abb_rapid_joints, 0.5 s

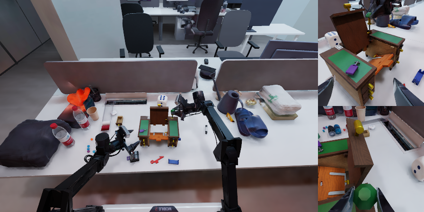R joints 9 130 127 -47 -50 -45, 529 -81 207, 26 83 -50, 95 -30 1, 30. L joints -4 77 36 25 47 16, 360 150 184, 59 -78 -21, -80 -60 -2, 83. Camera -57 29 865, 69 -2 -72, -2 -100 1
T_ROB_R: MoveAbsJ [9.2,129.7,126.8,-47.2,-49.9,-44.9], vmax, fine, tool0;
T_ROB_R: g_MoveTo 29.7;
T_ROB_L: MoveAbsJ [-3.9,77.4,36.4,24.6,46.6,15.7], vmax, fine, tool0;
T_ROB_L: g_MoveTo 82.8;

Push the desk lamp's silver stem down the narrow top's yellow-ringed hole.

T_ROB_R: MoveAbsJ [9.3,129.0,122.9,-44.1,-49.9,-44.4], vmax, fine, tool0;
T_ROB_R: g_MoveTo 15.4;
T_ROB_L: g_MoveTo 83.1;
